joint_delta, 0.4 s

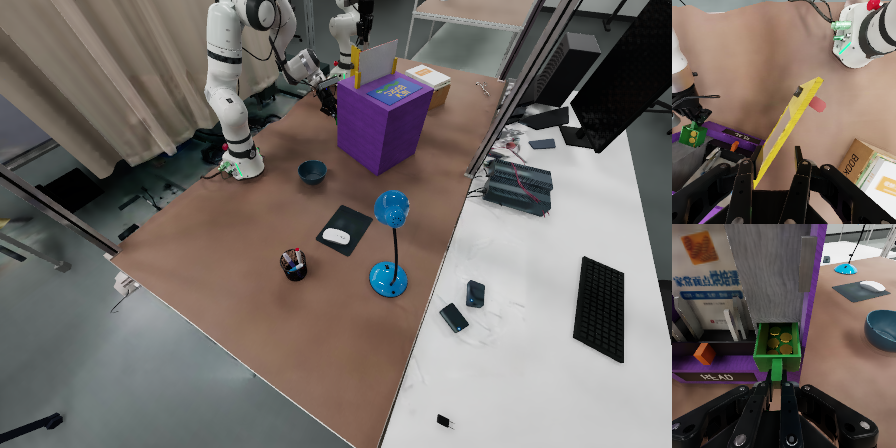R joints 64 20 17 -126 -62 112 145, 253 -73 136, 72 -26 -64, -35 -94 -1, 13. L joints -37 -33 -12 -135 -6 102 136, 237 232 398, 0 0 -100, 2 100 0, 45. Camera 856 -1144 861, -29 51 -81, 87 49 -1

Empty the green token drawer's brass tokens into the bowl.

R532522523544546447503487 L500500500500500500500499
